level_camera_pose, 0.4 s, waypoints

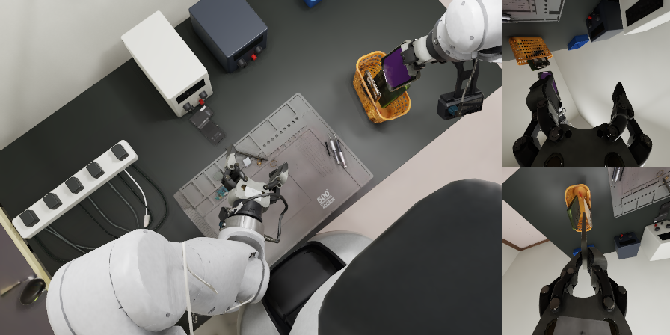R 301 771 331, -6 98 17, -96 -1 -28, 9. L 9 854 164, 15 41 90, -91 -31 29, 96. Camera 1081, 0 99 16, 100 0 0
R575693333494598517404499472009 L502714291515541590409469529096

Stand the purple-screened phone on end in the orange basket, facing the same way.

R578694333497598519408504462000 L502713291515541590409469529097
